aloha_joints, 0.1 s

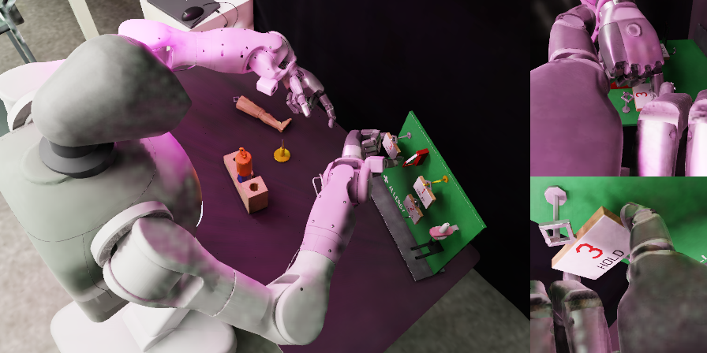R joints 46 -43 45 84 127 -10 14, 645 -250 234, 93 -36 -6, -36 -93 1, 62, tips -56 -61 202, -54 -138 201, -26 -78 97, -6 -81 91, 13 -87 80. L joints 83 -16 0 47 -16 37 -16, 530 -76 264, -56 -81 -18, 63 -27 -73, 84, tips -61 52 195, -65 152 194, -28 80 95, -8 83 91, 11 89 81. Camera -20 -527 1156, 33 39 -86, 77 -64 0
[1.456, -0.272, -0.001, 0.818, -0.287, 0.641, -0.272, 0.88, -0.061, 0.052, 0.195, -0.065, 0.152, 0.194, -0.028, 0.080, 0.095, -0.008, 0.083, 0.091, 0.011, 0.089, 0.081, 0.810, -0.749, 0.777, 1.464, 2.221, -0.172, 0.245, 0.66, -0.056, -0.061, 0.202, -0.054, -0.138, 0.201, -0.026, -0.078, 0.097, -0.006, -0.081, 0.091, 0.013, -0.087, 0.080]

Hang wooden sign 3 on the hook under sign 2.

[1.456, -0.272, -0.001, 0.818, -0.287, 0.641, -0.272, 0.90, -0.061, 0.052, 0.195, -0.064, 0.151, 0.194, -0.028, 0.080, 0.095, -0.008, 0.083, 0.091, 0.011, 0.089, 0.081, 0.792, -0.768, 0.784, 1.510, 2.230, -0.152, 0.262, 0.21, -0.056, -0.061, 0.202, -0.054, -0.138, 0.201, -0.026, -0.078, 0.097, -0.006, -0.081, 0.091, 0.013, -0.087, 0.080]
